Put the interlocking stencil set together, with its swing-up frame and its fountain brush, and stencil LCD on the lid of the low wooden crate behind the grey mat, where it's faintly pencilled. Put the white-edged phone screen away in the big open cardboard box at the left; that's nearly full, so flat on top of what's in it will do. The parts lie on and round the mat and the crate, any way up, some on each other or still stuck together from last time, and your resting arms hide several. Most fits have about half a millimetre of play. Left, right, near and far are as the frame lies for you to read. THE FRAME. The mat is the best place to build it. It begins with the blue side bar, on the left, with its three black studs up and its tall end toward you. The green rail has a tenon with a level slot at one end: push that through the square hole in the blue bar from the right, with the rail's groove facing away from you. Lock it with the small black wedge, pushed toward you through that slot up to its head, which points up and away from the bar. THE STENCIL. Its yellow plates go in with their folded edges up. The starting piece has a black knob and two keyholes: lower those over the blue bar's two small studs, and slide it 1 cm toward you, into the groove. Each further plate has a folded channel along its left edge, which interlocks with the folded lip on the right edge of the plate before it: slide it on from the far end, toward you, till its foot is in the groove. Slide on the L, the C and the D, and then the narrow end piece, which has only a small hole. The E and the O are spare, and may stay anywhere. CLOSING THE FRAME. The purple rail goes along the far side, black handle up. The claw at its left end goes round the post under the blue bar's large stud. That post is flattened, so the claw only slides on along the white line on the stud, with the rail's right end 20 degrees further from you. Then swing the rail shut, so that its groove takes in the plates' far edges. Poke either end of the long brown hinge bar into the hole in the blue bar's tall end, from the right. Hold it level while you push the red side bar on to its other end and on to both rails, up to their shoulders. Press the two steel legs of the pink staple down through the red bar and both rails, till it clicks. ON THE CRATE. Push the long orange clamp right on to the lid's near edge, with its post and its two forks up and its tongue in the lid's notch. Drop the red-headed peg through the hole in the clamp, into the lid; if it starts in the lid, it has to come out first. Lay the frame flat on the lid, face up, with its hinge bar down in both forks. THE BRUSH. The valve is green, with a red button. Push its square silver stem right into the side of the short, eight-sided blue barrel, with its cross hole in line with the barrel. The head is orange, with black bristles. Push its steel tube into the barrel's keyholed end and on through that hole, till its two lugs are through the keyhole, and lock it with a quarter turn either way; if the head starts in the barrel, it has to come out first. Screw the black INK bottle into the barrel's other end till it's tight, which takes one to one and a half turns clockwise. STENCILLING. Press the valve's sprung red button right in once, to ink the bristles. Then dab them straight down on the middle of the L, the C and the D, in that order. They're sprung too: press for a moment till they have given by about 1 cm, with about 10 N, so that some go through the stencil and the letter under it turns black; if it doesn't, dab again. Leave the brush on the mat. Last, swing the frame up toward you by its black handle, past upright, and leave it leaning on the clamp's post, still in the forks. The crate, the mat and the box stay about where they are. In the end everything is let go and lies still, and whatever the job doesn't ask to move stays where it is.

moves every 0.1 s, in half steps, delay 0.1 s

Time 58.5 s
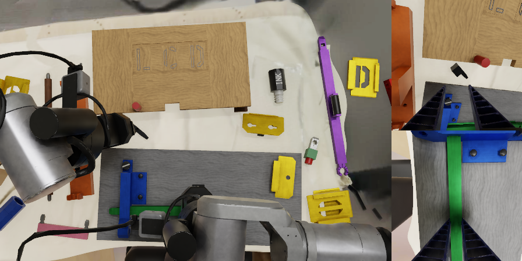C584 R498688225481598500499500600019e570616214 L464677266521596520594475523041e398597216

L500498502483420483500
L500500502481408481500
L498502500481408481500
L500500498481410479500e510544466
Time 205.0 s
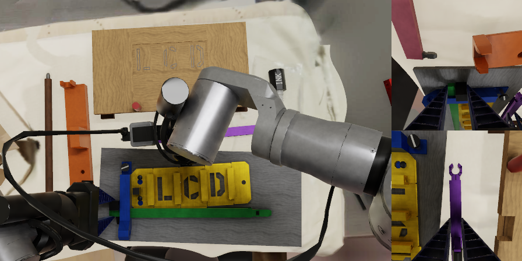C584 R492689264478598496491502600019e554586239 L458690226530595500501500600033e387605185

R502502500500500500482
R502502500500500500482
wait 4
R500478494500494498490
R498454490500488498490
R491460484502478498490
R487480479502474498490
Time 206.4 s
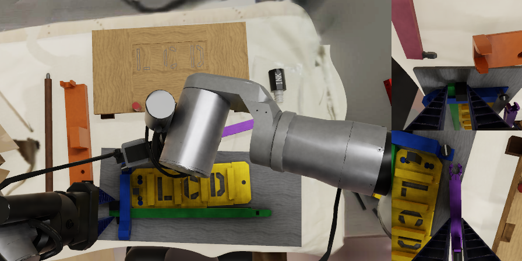C584 R490683259481598493472502596019e554583240 L458690226530595500501500600033e387605185

R496510492500492498490
R498510492500492498490
R498512492500490500490
R498508494500494500490
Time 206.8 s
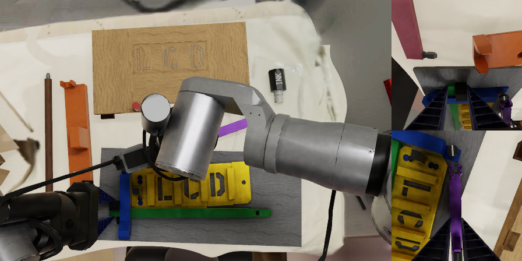C584 R489685257482598491466502594019e552584240 L458690226530595500501500600033e387605185

hold
hold
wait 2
R498500502502500498490
R496500504
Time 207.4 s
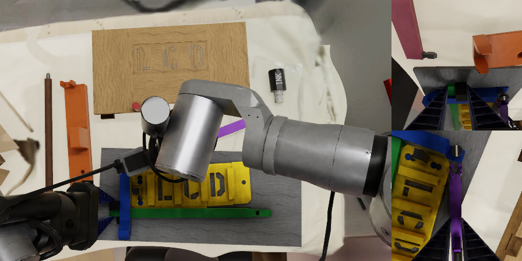C584 R489686257482598491464502593019e552584239 L458690226530595500501500600033e387605185

R496502500
R498504500
R496506498
R496508498
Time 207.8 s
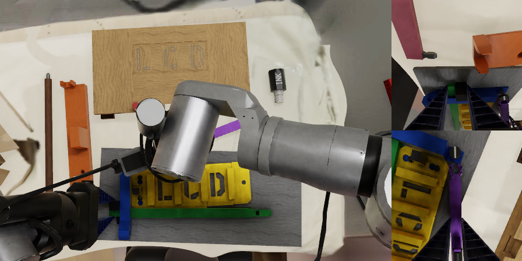C584 R488686257483598492464502593019e551584239 L458690226530595500501500600033e387605185

R498506498
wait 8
R500500502
R498500504
R500500500
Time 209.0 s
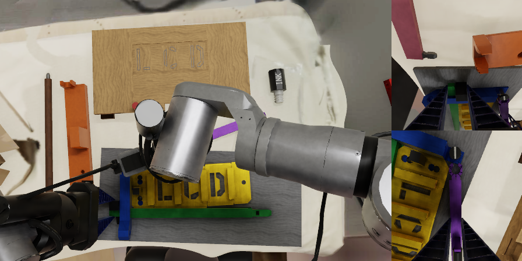C584 R488687257483598492464502593019e550585239 L458690226530595500501500600033e387605185

hold
hold
hold
hold
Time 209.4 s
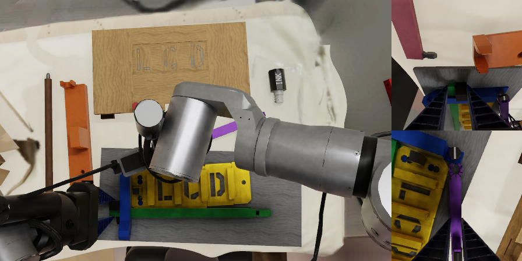C584 R488687257483598492464501593019e550585239 L458690226530595500501500600033e387605185

R500500500500500498490
R500500500502500496490
R500500502502500494490
R498500502502498494490
R498500502502500494490
hold
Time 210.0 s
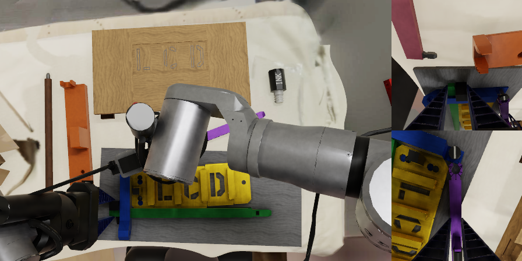C584 R488687257487599493464502593019e548585239 L458690226530595500501500600033e387605185

hold
hold
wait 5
R498500500
R494498498
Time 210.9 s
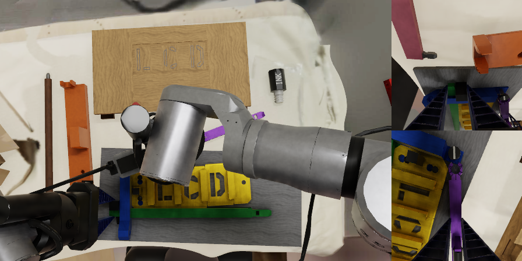C584 R488687257487599494464501593019e547585239 L458690226530595500501500600033e387605185

R492500496
R490500494
R490500496
R490500496
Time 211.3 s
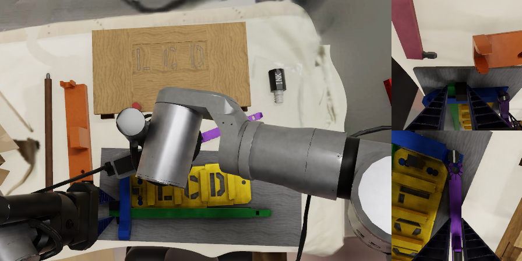C584 R486687256487599494464501593019e546585239 L458690226530595500501500600033e387605185

R490500496
R488500493
R500500500
R500500500500500500490
